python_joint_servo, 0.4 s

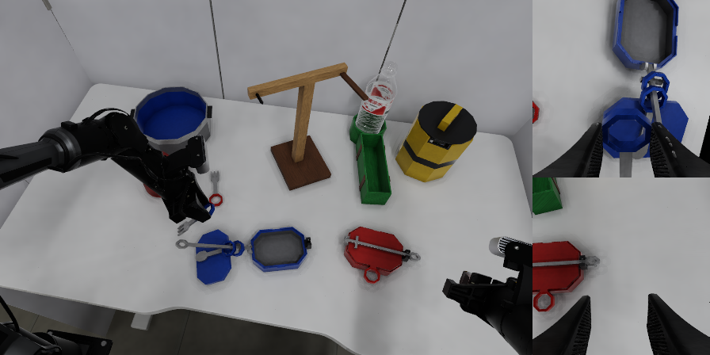R joints -11 44 -30 -3 43 3, 207 -338 205, 61 -9 -79, -15 -99 0, 36. L joints -14 100 -60 -39 57 74, 291 126 130, -6 -53 -85, -89 -35 28, 31. Camera 20 -46 716, 52 9 -85, 17 -98 0
right.servo_j([-0.192, 0.762, -0.515, -0.046, 0.751, 0.057])
right.gripper.move(0.036)
left.servo_j([-0.239, 1.741, -1.055, -0.675, 0.990, 1.294])
left.gripper.move(0.031)

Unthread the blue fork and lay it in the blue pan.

left.servo_j([-0.575, 1.921, -1.358, -0.424, 0.889, 0.922])
left.gripper.move(0.026)
